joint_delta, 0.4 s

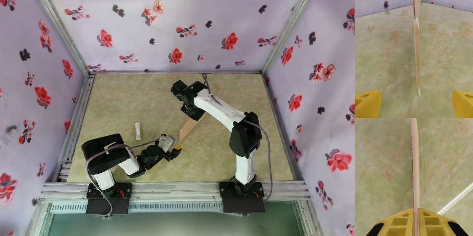R joints 41 110 101 -76 17 82, 323 -93 160, 25 -17 -95, -67 -74 -4, 1. L joints -61 100 14 70 -17 -5, 218 6 78, 70 -66 -27, -69 -73 0, 66. Camera -175 -1 960, 51 -1 -86, -1 -100 0

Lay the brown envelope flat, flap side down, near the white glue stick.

R499518510474526512499
